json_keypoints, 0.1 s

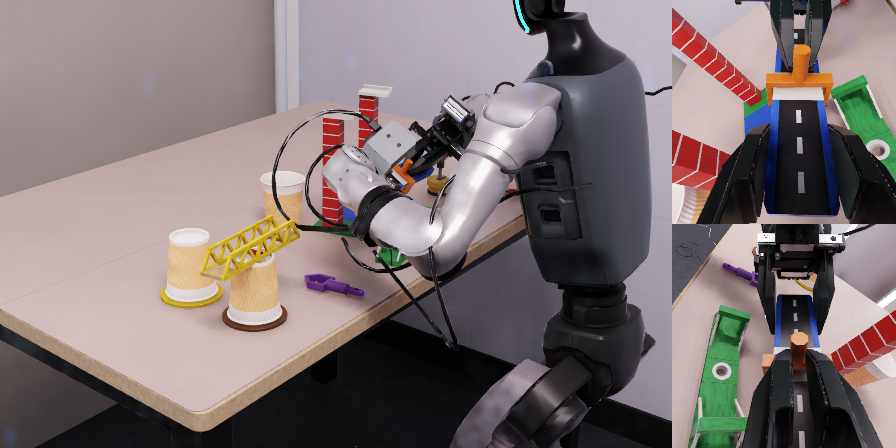R 238 -1 115, 17 94 -30, 85 1 52, 9. L 248 53 99, 23 -90 -37, -86 -1 -51, 36. Camera -489 1169 564, 55 -75 -37, -80 -60 1
{"right": {"points": [218.4, -114.2, 151.0, 225.9, -1.5, 107.9, 250.7, -1.1, 123.0]}, "left": {"points": [221.1, 161.0, 143.2, 224.3, 52.6, 84.8, 272.5, 53.2, 113.0]}}

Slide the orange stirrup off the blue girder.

{"right": {"points": [216.8, -127.0, 150.8, 230.4, -14.1, 111.1, 247.6, -14.4, 121.3]}, "left": {"points": [221.3, 160.9, 143.3, 229.6, 52.6, 87.9, 267.6, 53.0, 110.1]}}
